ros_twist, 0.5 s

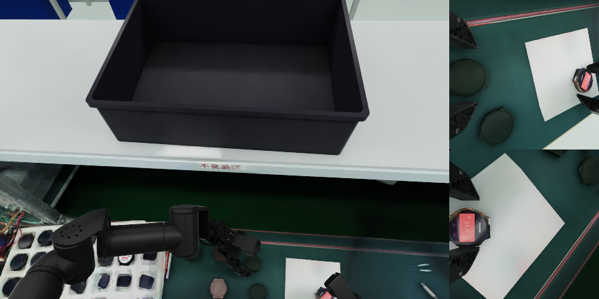R 248 -385 17, 30 29 -91, 68 -73 0, 64. L 335 -162 19, -18 -54 -82, -94 33 0, 74. Camera 144 -139 1017, 53 9 -84, 8 -99 -6

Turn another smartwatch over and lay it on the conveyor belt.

right_twist: {linear: {x: 0.000, y: 0.007, z: 0.050}, angular: {x: 0.31, y: 0.11, z: -0.08}}
right_gripper: {position: 0.071}
left_twist: {linear: {x: -0.001, y: 0.000, z: -0.003}, angular: {x: 0.00, y: 0.00, z: -0.02}}
left_gripper: {position: 0.023}
